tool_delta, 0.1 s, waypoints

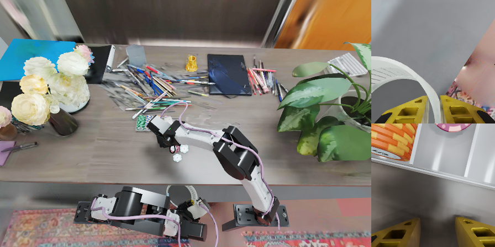R -60 856 426, -11 91 41, 97 0 26, 30. L 57 961 156, 36 71 61, 60 32 -73, 10. Camera 869, 2 86 52, 100 -2 0

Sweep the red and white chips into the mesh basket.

R492503508499497499500 L498498499500500502495
